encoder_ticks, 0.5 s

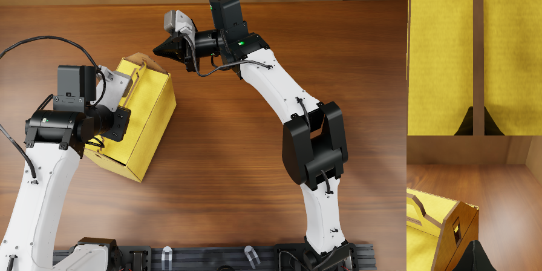R joints 24 131 110 -12 -60 -30, 461 120 219, 2 96 -28, 100 -3 -1, 0. L joints -3 76 68 -55 7 16, 311 208 204, 44 -16 -88, -38 -93 -2, 6. Camera 28 21 917, 31 0 -95, -1 -100 0
2320,3534,3294,1911,1367,1704,0,2014,2909,2817,1424,2125,2235,6

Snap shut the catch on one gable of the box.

2323,3518,3281,1918,1363,1707,0,2014,2908,2819,1431,2131,2236,0
